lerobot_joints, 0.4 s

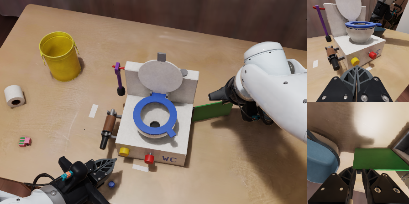R joints -9 -57 -13 -67 -78 -49 13, 581 -140 73, 31 16 -94, -45 89 0, 8. L joints 32 -24 35 -126 -52 -20 46, 328 102 76, 79 -44 -42, -49 -87 0, 0. Camera 93 -59 809, 49 12 -86, 24 -97 0
{"right_j1.pos": -9.4, "right_j2.pos": -56.6, "right_j3.pos": -12.6, "right_j4.pos": -67.5, "right_j5.pos": -78.4, "right_j6.pos": -49.2, "right_j7.pos": 12.6, "right_grip.pos": 9, "left_j1.pos": 32.3, "left_j2.pos": -24.1, "left_j3.pos": 35.2, "left_j4.pos": -126.3, "left_j5.pos": -52.1, "left_j6.pos": -19.7, "left_j7.pos": 46.3, "left_grip.pos": 0}

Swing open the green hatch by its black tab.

{"right_j1.pos": -4.3, "right_j2.pos": -66.7, "right_j3.pos": -26.7, "right_j4.pos": -49.6, "right_j5.pos": -104.1, "right_j6.pos": -36.7, "right_j7.pos": -29.1, "right_grip.pos": 26, "left_j1.pos": 32.3, "left_j2.pos": -24.1, "left_j3.pos": 35.2, "left_j4.pos": -126.3, "left_j5.pos": -52.1, "left_j6.pos": -19.7, "left_j7.pos": 46.3, "left_grip.pos": 0}
